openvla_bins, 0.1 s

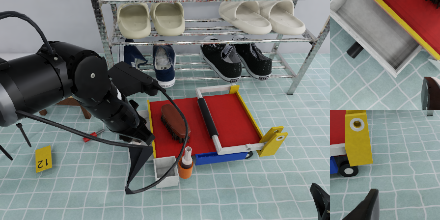R 349 159 410, 1 -41 91, 100 2 -1, 100. L -63 49 453, 22 47 86, 75 48 -46, 18. Camera 538, -1 -69 -72

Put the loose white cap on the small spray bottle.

128 128 128 128 128 128 255 137 126 125 128 134 135 0
